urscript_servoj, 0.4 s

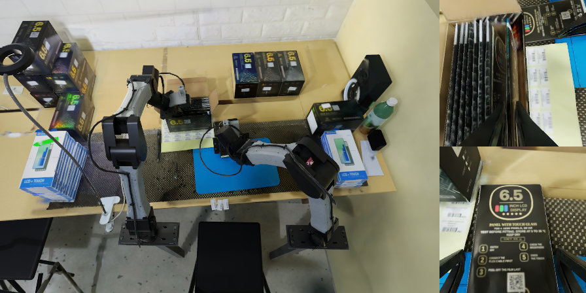R joints 48 116 68 -3 25 29, 375 15 33, 69 14 -71, 19 -98 -1, 98. L joints 1 123 105 -62 36 83, 452 208 110, 14 -58 -80, -99 -12 -9, 13. Camera -139 45 948, 47 1 -89, 2 -100 0
servoj([0.8454, 2.0286, 1.1810, -0.0518, 0.4425, 0.5005]) # right
rq_move(1) # right
servoj([0.0105, 2.1524, 1.8342, -1.0865, 0.6228, 1.4458]) # left
rq_move(221) # left

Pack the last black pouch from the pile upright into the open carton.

servoj([0.8451, 2.0560, 1.1828, -0.0601, 0.4465, 0.4967]) # right
rq_move(0) # right
rq_move(223) # left
